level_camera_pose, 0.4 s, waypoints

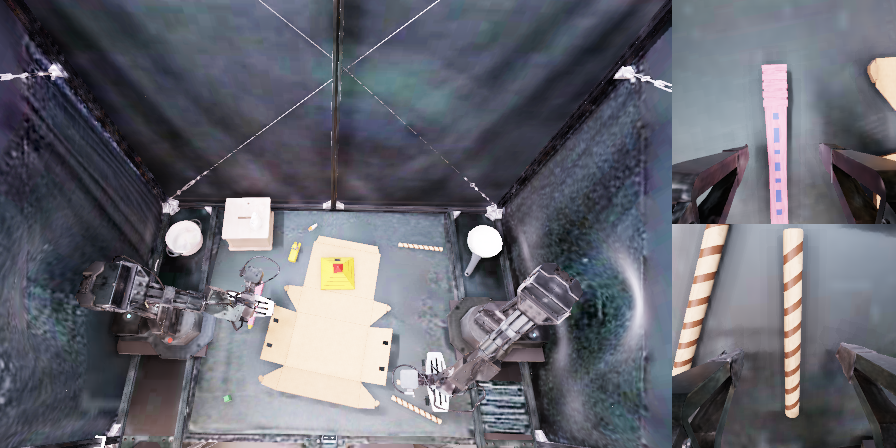R 291 1222 61, -18 98 0, 2 0 100, 68. L -233 1216 299, 7 93 35, 98 0 -19, 57. Camera 1250, 2 90 43, 100 -2 0
R573806265482598500502500600068 L442804325507593535598500481057

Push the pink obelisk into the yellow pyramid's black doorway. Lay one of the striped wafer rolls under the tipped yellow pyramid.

R573806266483598500503500600068 L441804325505593536598501482056
